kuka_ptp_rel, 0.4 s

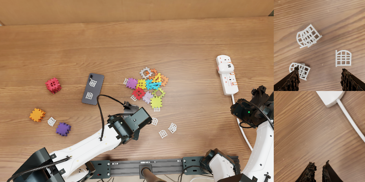R joints -40 63 47 -56 -17 -2, 208 -354 152, 41 3 -91, -53 -80 -27, 6. L joints -55 79 42 -45 -11 -39, 164 74 74, 23 -2 -97, -25 -97 -4, 47. Camera 33 32 908, 33 0 -94, -4 -100 -1

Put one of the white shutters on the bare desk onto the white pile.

R: PTP_REL {A1 -0.62, A2 12.25, A3 9.53, A4 -7.25, A5 7.18, A6 0.89}
R: GRIP(4.9)
L: PTP_REL {A1 0.23, A2 9.77, A3 6.56, A4 -4.02, A5 5.53, A6 -1.24}
L: GRIP(45.6)
